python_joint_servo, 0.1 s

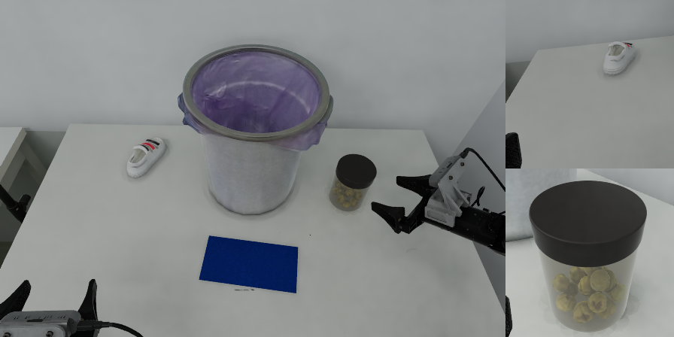R joints -29 109 -49 -88 -62 39, 406 -283 99, 66 64 -39, 69 -72 0, 94. L joints 1 0 2 1 13 5, 181 302 160, 97 8 -23, 6 -99 -9, 94. Camera -8 16 690, 63 -1 -77, 0 -100 2
right.servo_j([-0.499, 1.896, -0.860, -1.533, -1.073, 0.673])
right.gripper.move(0.094)
left.servo_j([0.022, 0.002, 0.035, 0.013, 0.235, 0.084])
left.gripper.move(0.094)

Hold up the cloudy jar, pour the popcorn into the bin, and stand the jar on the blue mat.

right.servo_j([-0.432, 1.970, -0.879, -1.450, -1.043, 0.603])
